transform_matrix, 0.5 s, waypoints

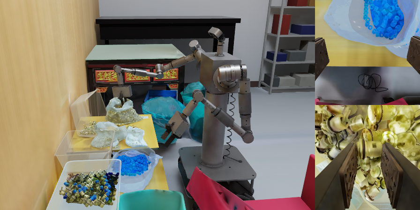R 597 -354 126, -13 5 -99, 90 -42 -14, 22. L 372 454 210, 58 3 -81, 3 -100 -1, 78. Camera 552 1775 902, -10 -93 -34, -99 10 0
right matrix: 0.418 0.899 -0.129 0.597 0.908 -0.415 0.049 -0.354 -0.010 -0.138 -0.990 0.126; gripper: 0.022
left matrix: 0.813 0.032 0.581 0.372 0.021 -0.999 0.027 0.454 0.582 -0.010 -0.813 0.210; gripper: 0.078

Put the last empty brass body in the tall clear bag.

right matrix: 0.418 0.900 -0.128 0.597 0.909 -0.415 0.049 -0.354 -0.009 -0.137 -0.991 0.126; gripper: 0.037
left matrix: 0.812 0.033 0.582 0.372 0.022 -0.999 0.027 0.454 0.583 -0.009 -0.813 0.210
